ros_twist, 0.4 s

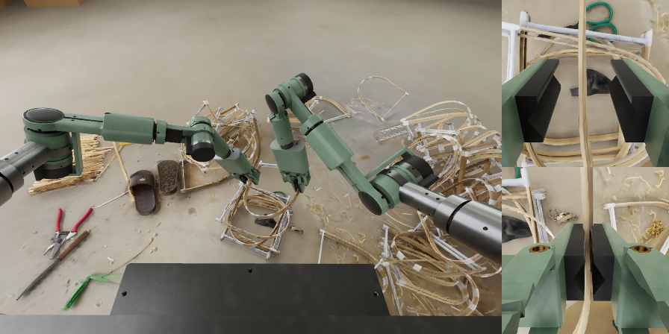R 576 -161 260, -5 -31 -95, -44 -84 31, 4. L 644 2 210, 19 -38 -91, -33 -89 31, 33. Base. Camera 106 -1 899, 66 0 -75, 0 -100 0

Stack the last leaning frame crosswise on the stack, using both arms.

right_twist: {linear: {x: -0.016, y: 0.017, z: -0.030}, angular: {x: 0.10, y: -0.04, z: -0.02}}
right_gripper: {position: 0.000}
left_twist: {linear: {x: -0.010, y: 0.023, z: -0.012}, angular: {x: 0.10, y: -0.04, z: 0.01}}
left_gripper: {position: 0.000}
cmd_vel: {linear: {x: 0.000, y: 0.000}, angular: {z: 0.000}}
